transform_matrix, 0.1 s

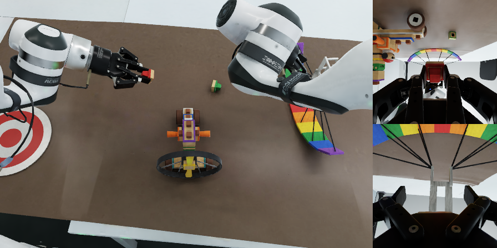R 559 -277 204, 11 -75 -65, 98 17 -4, 87. L 528 186 176, 10 -87 -49, 99 11 1, 31. Camera -7 8 859, 49 6 -87, 10 -99 -1
right matrix: -0.145 0.984 0.105 0.559 0.639 0.174 -0.749 -0.277 -0.755 -0.041 -0.654 0.204; gripper: 0.087
left matrix: -0.046 0.994 0.103 0.528 0.487 0.113 -0.866 0.186 -0.872 0.010 -0.489 0.176; gripper: 0.031

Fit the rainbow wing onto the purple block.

right matrix: -0.078 0.984 0.161 0.569 0.443 0.179 -0.879 -0.276 -0.893 0.002 -0.450 0.195; gripper: 0.088
left matrix: -0.047 0.994 0.103 0.528 0.489 0.113 -0.865 0.186 -0.871 0.010 -0.491 0.176; gripper: 0.001
